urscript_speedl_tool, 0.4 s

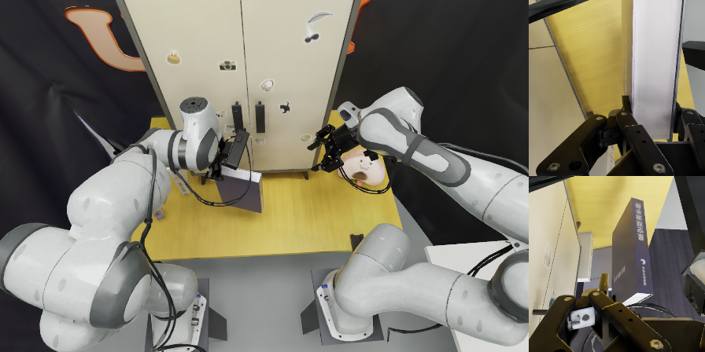R 145 831 526, -64 76 -5, 8 0 -100, 75. L -150 907 519, 7 100 0, -27 2 -96, 37. Camera 1313, -1 87 49, 100 1 0

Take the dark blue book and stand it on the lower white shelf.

speedl(in_tool([0.000, 0.000, 0.000, 0.00, 0.00, 0.00]), a=5) # right
rq_move(35) # right
speedl(in_tool([0.138, -0.029, 0.006, -0.03, -0.09, -0.41]), a=5) # left
rq_move(255) # left
